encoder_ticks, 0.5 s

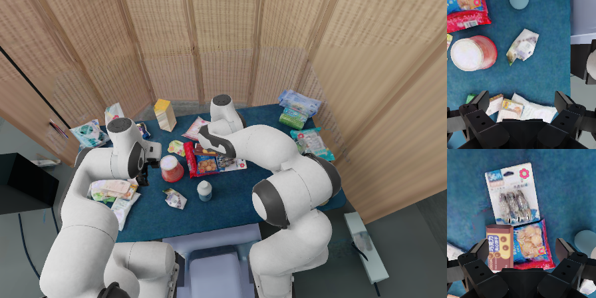R joints 7 6 15 -126 -2 132 73, 507 -48 200, 1 0 -100, -100 8 -1, 85. L joints 0 -41 1 -154 1 112 45, 324 256 298, -2 1 -100, -100 -1 2, 85. Camera -97 -30 1200, 50 -2 -86, -4 -100 0
2125,2113,2219,613,2027,3553,2874,85,2046,1585,2056,293,2059,3325,2558,85

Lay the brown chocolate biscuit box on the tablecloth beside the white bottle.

2187,2372,2208,828,1948,3576,2981,85,2046,1585,2056,293,2059,3325,2558,85
